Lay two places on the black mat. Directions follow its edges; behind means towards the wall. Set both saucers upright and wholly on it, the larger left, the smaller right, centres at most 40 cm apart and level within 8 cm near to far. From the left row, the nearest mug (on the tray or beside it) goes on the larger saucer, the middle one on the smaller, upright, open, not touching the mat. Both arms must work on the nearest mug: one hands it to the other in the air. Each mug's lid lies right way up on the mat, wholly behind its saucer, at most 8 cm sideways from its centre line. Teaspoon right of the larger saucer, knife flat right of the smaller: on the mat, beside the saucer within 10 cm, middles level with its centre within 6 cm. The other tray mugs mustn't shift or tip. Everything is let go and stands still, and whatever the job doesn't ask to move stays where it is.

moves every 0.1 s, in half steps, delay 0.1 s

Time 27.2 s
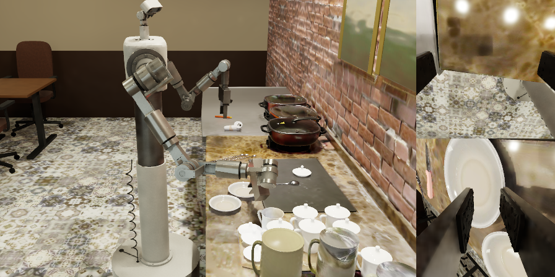C520 R549713668486570570514571431023e483664622 L526684867497600500515501401094e471656866 E475549

R494538521
R494530516
R497522511
R498516507
R499508504
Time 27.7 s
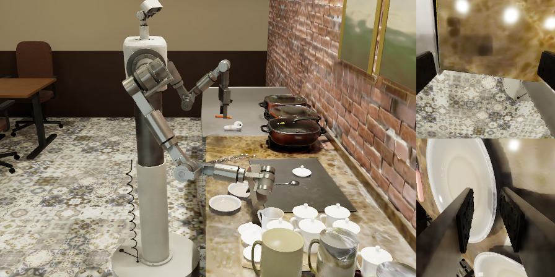C520 R547723673486570570514571431023e481666626 L526684867497600500515501401094e471656866 E475549

hold
hold
hold
R500500500500500500477
R499500498500500500477
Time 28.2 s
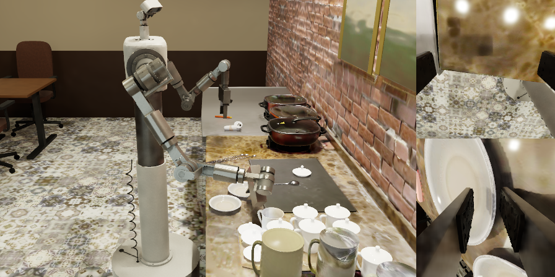C520 R547723674486570570514571431014e481666626 L526684867497600500515501401094e471656866 E475549

R500500500500500500495
R500500500500500500495
R500500500500500500495
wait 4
R500490500
R500480500
R505466509
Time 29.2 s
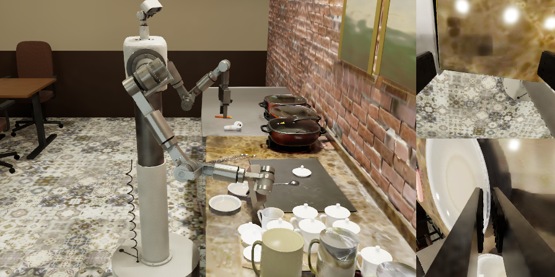C520 R547722674486570570514571431006e481667627 L526684867497600500515501401094e471656866 E475549

R511454517
R528462546500510500496
R544474572502522499496
R557482594503534497496
R562488605501542498496
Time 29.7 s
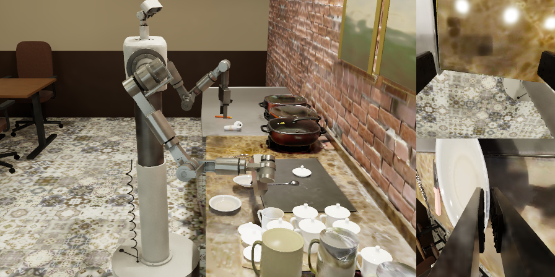C520 R555714685495571571505571429005e482667634 L526684867497600500515501401094e471656866 E475549

R558492606504542499496
R560492603504542499496
R556494596502540499496
R549496588504536499496
R542500579504530499496
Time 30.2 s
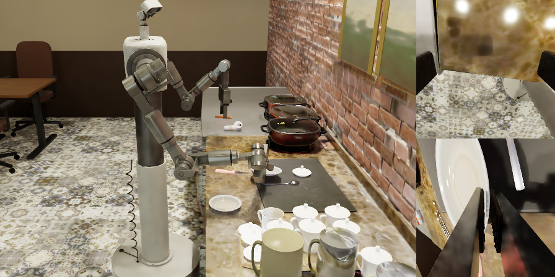C520 R571712712524569568477572435004e476671655 L526684867497600500515501401094e471656866 E475549

R537504570502528499496
R531512555499516498496
R524522545
R514528525
R504532507
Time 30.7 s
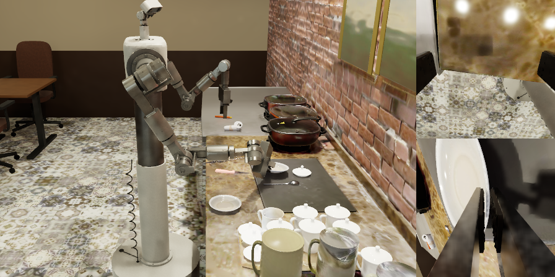C520 R579716727535569564467573440005e474671668 L526684867497600500515501401094e471656866 E475549

R501526502
R500516500
R500508500
hold
hold
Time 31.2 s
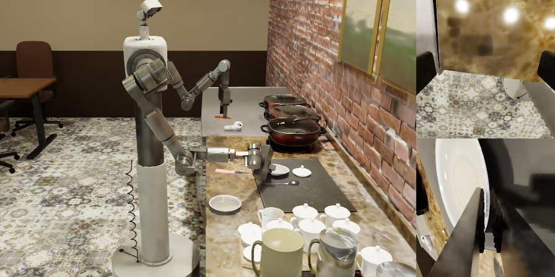C520 R580719728535568564468573440004e474670668 L526684867497600500515501401094e471656866 E475549

hold
R499500498500500500519
R499500498500500500519
R500500500500500500507
hold
hold
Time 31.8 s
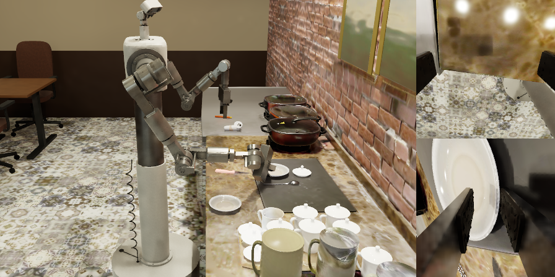C520 R580720728535568564468573440023e474671668 L526684867497600500515501401094e471656866 E475549

hold
R496490493
R491482484
R476472476
R463462473
R434470503485492506500
R408480533468486512500
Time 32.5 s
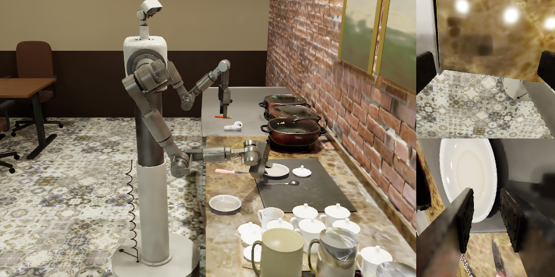C520 R573713723534570563467571438023e470672667 L526684867497600500515501401094e471656866 E475549

R399488555456480513500
R398494564449476517500
R400494565447476518500
R402492564446476516500
R411492560452478514500
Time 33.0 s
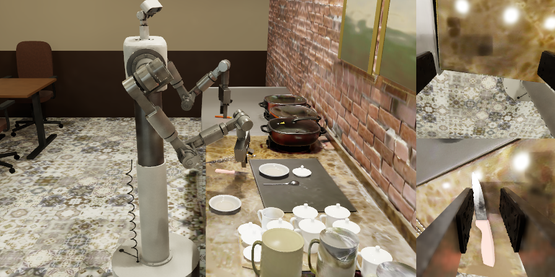C520 R545711737511595530474532409023e473668680 L526684867497600500515501401094e471656866 E475549

R418490555458482512500e536458566
R443492540469486509500e533466542
R466494525481490506500
R484498511490496503500
R497498503
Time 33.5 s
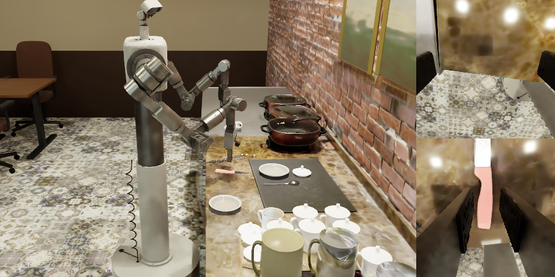C520 R529711748500600502485501401023e480660694 L526684867497600500515501401094e471656866 E475549

hold
hold
hold
R494512500500500500520
R487522500500500500520
R481538499
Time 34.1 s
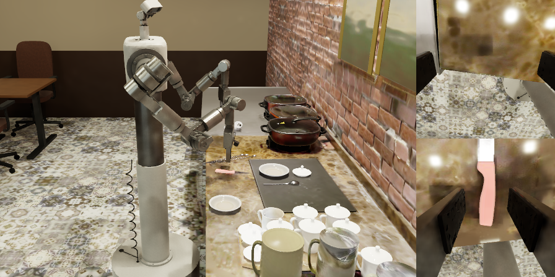C520 R527711749500600501486501401040e479660695 L526684867497600500515501401094e471656866 E475549

R475550499e490520474
R481548499e500516471
R493544498
R496536499
R498530499
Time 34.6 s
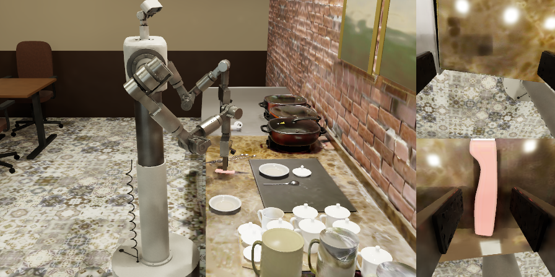C520 R524723749500600501486501401043e476663690 L526684867497600500515501401094e471656866 E475549

R500522500
R500514500e516502485
R500506500e516500485
hold
hold
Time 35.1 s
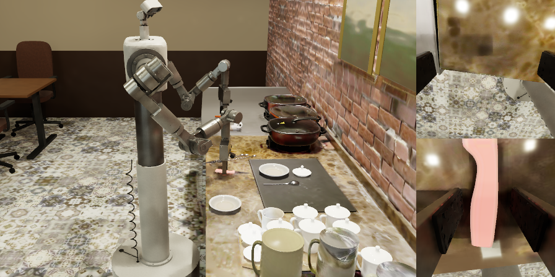C520 R523727748500600500486500401043e477664688 L526684867497600500515501401094e471656866 E475549

hold
R500500500500498500460
R500500500500498500460
R500500500500500500476
R500500500500500500477
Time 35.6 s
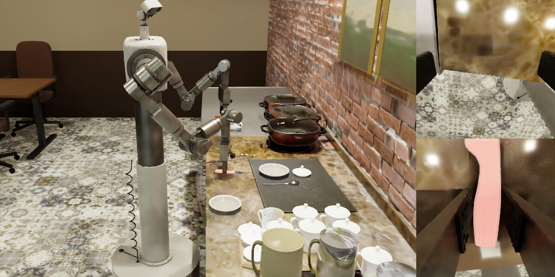C520 R523727748500600500486500401024e477664688 L526684867497600500515501401094e471656866 E475549

R500500500500500500477
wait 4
R500490500
R500480500
R504464493
R510452485
R527456457e539496463
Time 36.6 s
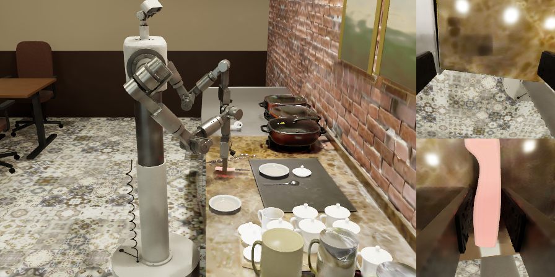C520 R524722747500600500486500401024e479664687 L526684867497600500515501401094e471656866 E475549

R542464431500498500490e548498444
R556472408500496500490
R562474398500494500490
R567476393
R567478393500496500490
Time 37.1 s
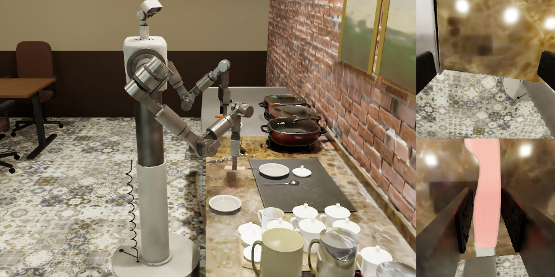C520 R535714729499600500490500400024e489663674 L526684868497600500515501401094e471656866 E475549

R566480391500494500490
R566484391499496498490
R567492393499496498490
R566498391498496501490
R565506389498496501490
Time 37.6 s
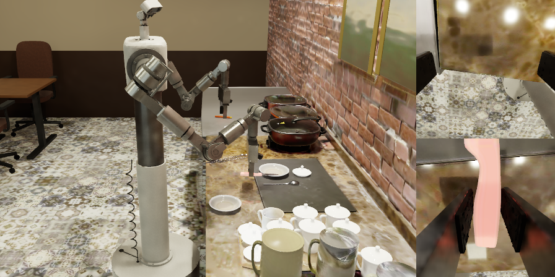C520 R552709701500600500496500400024e499660654 L526684868497600500515501401094e471656866 E475549

R566512391500496500490
R563514396500496500490
R562516398500496500490
R558516406
R552516414500498500490
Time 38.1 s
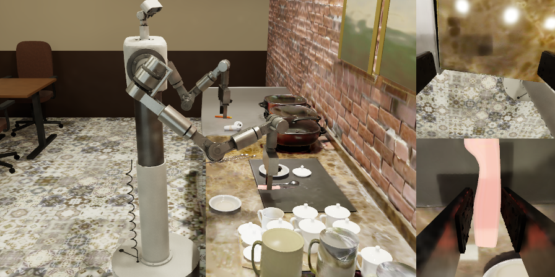C520 R571713670499600500501500400024e505654637 L526684868497600500515501401094e471656866 E475549

R545518426e512484478
R539518434499498498490e510486485
R531526449
R525534464
R513534480
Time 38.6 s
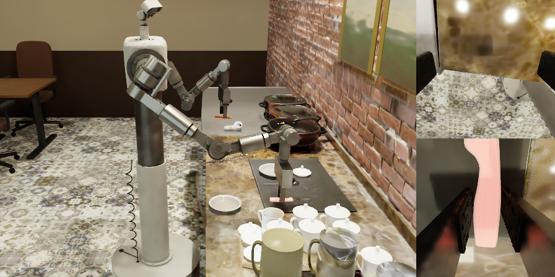C520 R581718653500600500503500400024e508650631 L526684868497600500515501401094e471656866 E475549

R501534496
R500526500
R500518500
R500510500
hold
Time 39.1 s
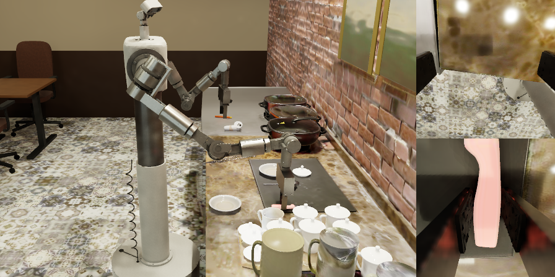C520 R583726650500600500502500400024e508650630 L526684868497600500515501401094e471656866 E475549

hold
hold
R500498500500500500514
R500498500500500500513
R500498500500500500506
hold
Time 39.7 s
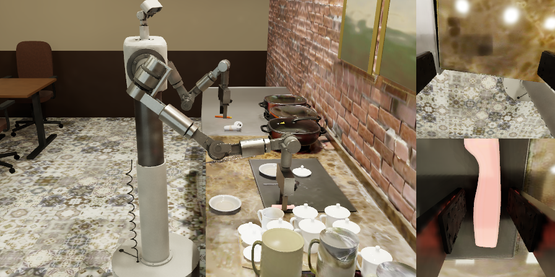C520 R583726650500600500502500400038e508650630 L526684868497600500515501401094e471656866 E475549

hold
hold
R500488500
R500478500
R486466496
R470454490
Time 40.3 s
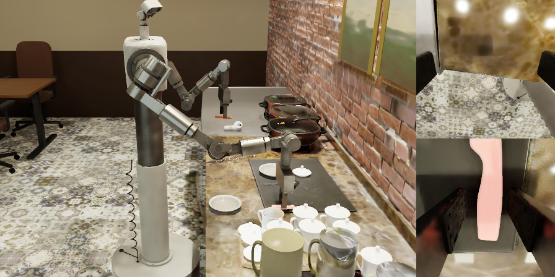C520 R583723651500600500503500400037e507651629 L526684868497600500515501401094e471656866 E475549

R436462481515502500500
R409472474531506499500
R392480467537508500500
R384484465539510499500
R384484465541510498500
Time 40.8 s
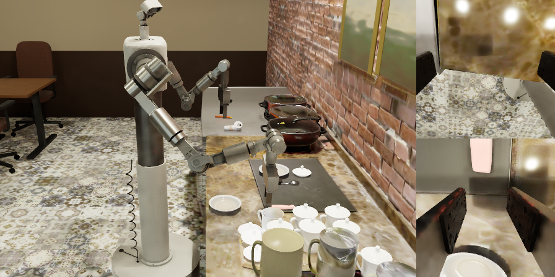C520 R562713646502597523499523403037e488658613 L526684868497600500515501401094e471656867 E475549

R383484463541508498500
R384484465539508499500
R384484467539510499500e361512466
R394486471537510500500e374506481
R405486474534508501500
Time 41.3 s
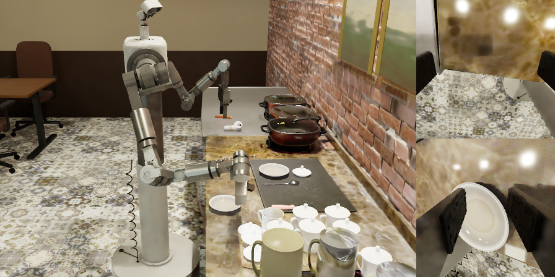C520 R532707637507581558492558419037e453663598 L526684868497600500515501401094e471656867 E475549

R430490481523504500500
R455496488515504500500
R480498496508502500500
R494500500
hold
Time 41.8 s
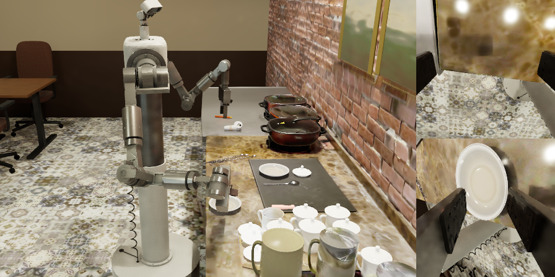C520 R518706633510571570489570430037e436662596 L526684867497600500515501401094e472656866 E475549

hold
hold
R495512504500500500486
R490524509500500500486
R489540520
R493554527
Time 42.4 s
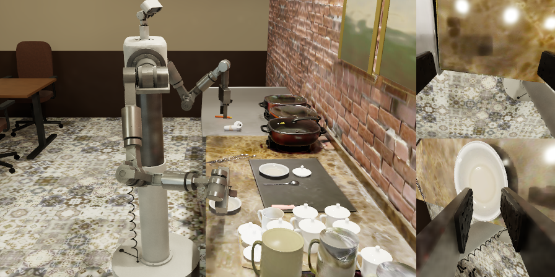C520 R517709634511571570490571430024e435663597 L526684867497600500515501401094e472656866 E475549

R495554526
R501546525
R502536520
R503528516
R501522512
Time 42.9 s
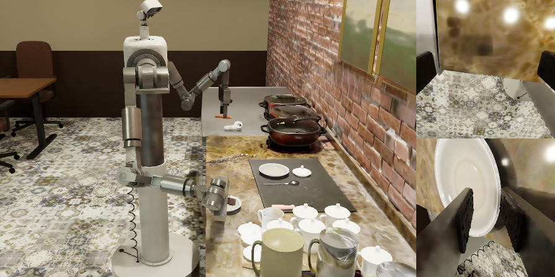C520 R517721640510571570490571430024e433666603 L526684867497600500515501401094e472656866 E475549

R500516508
R501506504
hold
hold
hold
R498502501500500500476
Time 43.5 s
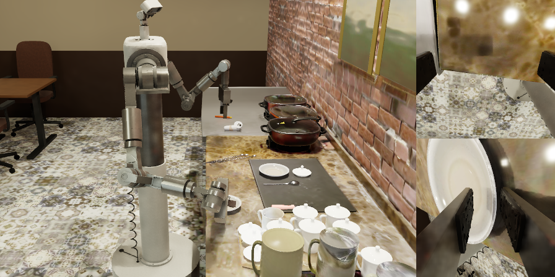C520 R517723642511571570490571430024e434667604 L526684867497600500515501401094e472656866 E475549

R498500501500500500476
R500500500500500500495
hold
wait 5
R500490500
R500478500
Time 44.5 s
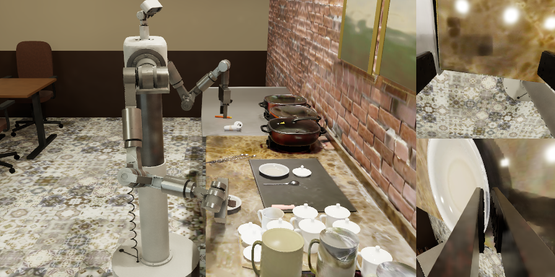C520 R517723642511571570490571430005e434667604 L526684867497600500515501401094e472656866 E475549

R511464503
R521452508
R558460520500506500497
R586474531502512499497
R609482537503518497497
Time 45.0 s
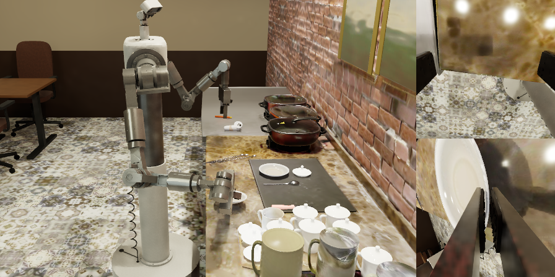C520 R526714645512571569487571430004e441668605 L526684867497600500515501401094e472656866 E475549

R619488544501522498497
R622490545501520498497
R619490544503520497497
R610490540504520499497
R601492539502518499497e568500553
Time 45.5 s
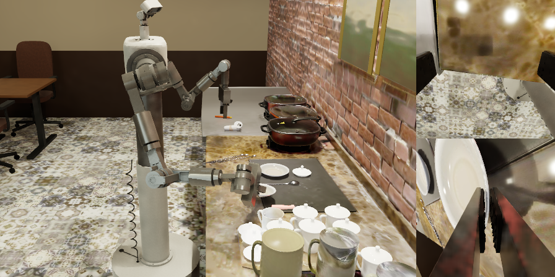C520 R557712655527569567474572436004e460670616 L526684867497600500515501401094e472656866 E475549

R591496533501514498497e560498549
R581500532501512498497
R564512525502508499497
R552520520
R528528510
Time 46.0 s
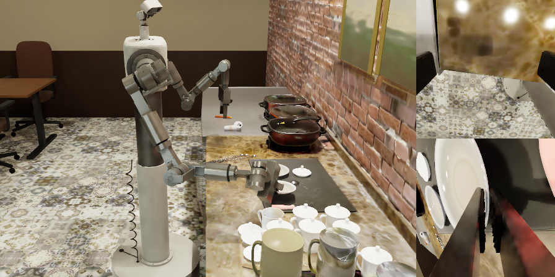C520 R578714663534568564468573440004e474669626 L526684867497600500515501401094e471656866 E475549

R509534503
R501528502
R501518502
R500508500
hold
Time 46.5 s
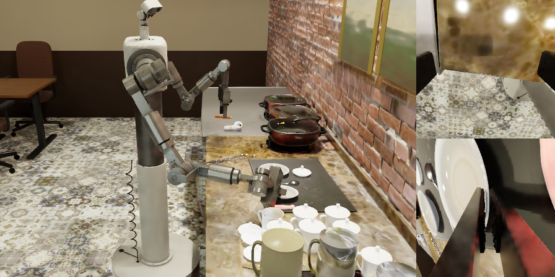C520 R581720665534568565468573440004e477669628 L526684868497600500515501401094e471656866 E475549

hold
hold
R500498500500502500520
R500498500500502500520
R500500500500500500507
hold
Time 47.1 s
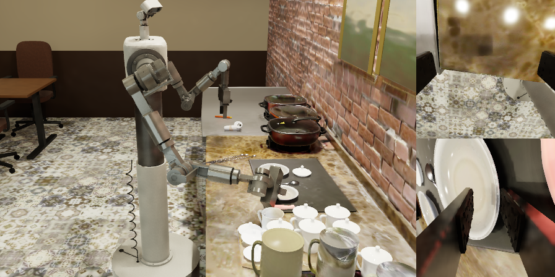C520 R581720665535568564468573440023e476669628 L526684868497600500515501401094e471656866 E475549

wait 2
R495492491
R491484484
R486472473
R483460457
R492452431488496495500
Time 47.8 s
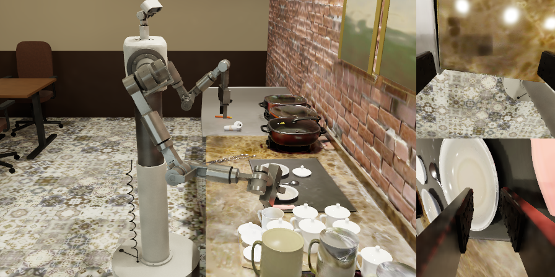C520 R579716661534568565468573440023e475668625 L526684868497600500515501401094e471656867 E475549

R501446412476494490500
R510444399463492486500
R515446394453488481500
R518446391450488479500
R518446391448488480500
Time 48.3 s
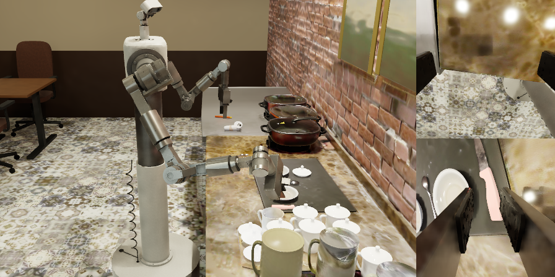C520 R580701636540580544482554418023e476663611 L526684868497600500515501401094e471656866 E475549

R520444390448488478500
R520446390448488478500
R517450401453488482500
R516454412458490483500
R511468436471494488500
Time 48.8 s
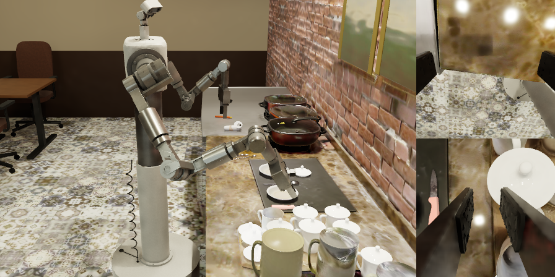C520 R585687608553584511500513401023e474656597 L526684868497600500515501401094e471656866 E475549

R505480459481496493500
R503490480491498496500
R501498496
hold
Re502506508
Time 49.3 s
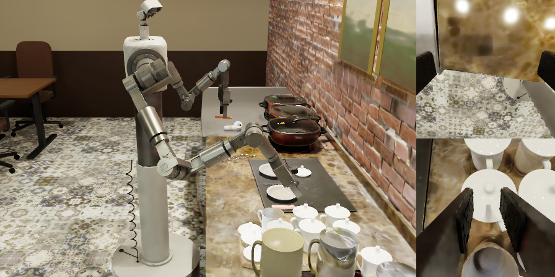C520 R587683601557582502503500400023e473654593 L526684868497600500515501401094e471656866 E475549

R510514497500500500513
R519528494500500500513e503502503
R526538495
R532544495
R527538498
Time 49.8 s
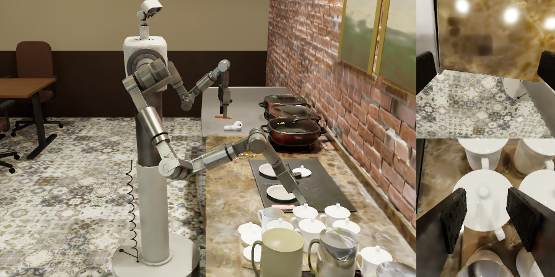C520 R591690598557582501503500400036e473655594 L526684868497600500515501401094e471656866 E475549

R521530502
R517522501
R511516501
R504506501
hold
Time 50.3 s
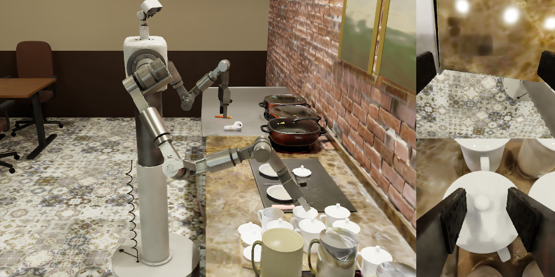C520 R595696598557582501503500400036e476656597 L526684868497600500515501401094e471656866 E475549

hold
hold
R500500500500500500464
R500500500500500500464
R500500500500500500483
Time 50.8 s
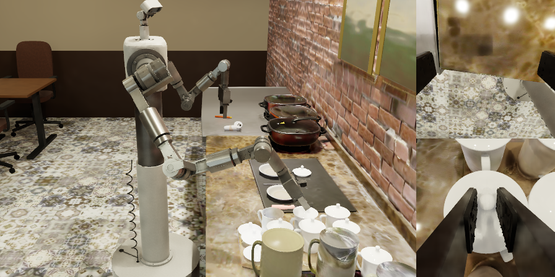C520 R595696599557582501503500400016e476656597 L526684868497600500515501401094e471656866 E475549

R500502500500500500484
R500500500500500500484
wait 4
R500490500
R500480500
R505468509
R508458521
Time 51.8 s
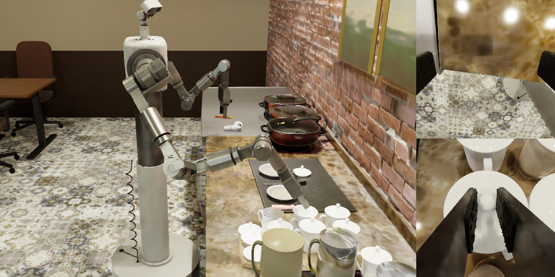C520 R595695599557582502503500400016e476656597 L526684868497600500515501401094e471656866 E475549

R520478553
R532500580
R538516601
R541526611
R542528615
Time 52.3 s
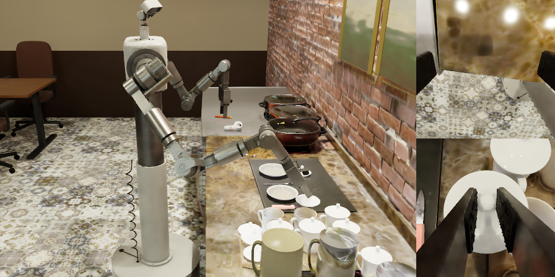C520 R601691614557582501502500400016e484657606 L526684867497600500515501401094e472656866 E475549

R543528617
R543528617
R543528617
R540528613
R539528610
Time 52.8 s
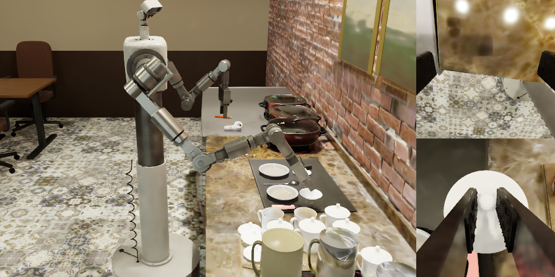C520 R613700647557582501502500400016e496659629 L526684867497600500515501401094e472656866 E475549

R538524599
R534522592
R530524581
R525526570
R518530555
